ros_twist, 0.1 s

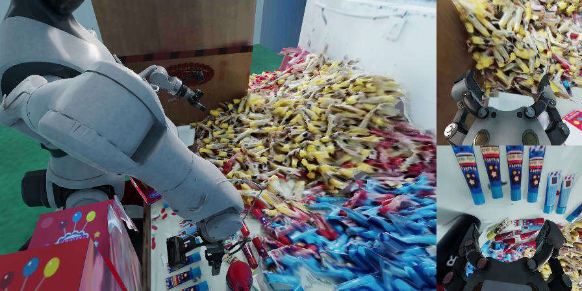R 295 -403 79, -8 16 -98, 3 99 16, 121. L 456 255 217, 79 -10 -60, -11 -99 1, 121. Camera 213 -747 735, 24 76 -60, 95 -30 0

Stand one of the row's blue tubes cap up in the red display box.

right_twist: {linear: {x: -0.151, y: -0.156, z: 0.010}, angular: {x: -0.37, y: 0.40, z: 0.07}}
right_gripper: {position: 0.121}
left_twist: {linear: {x: 0.000, y: 0.000, z: 0.000}, angular: {x: 0.00, y: 0.00, z: 0.00}}
left_gripper: {position: 0.121}
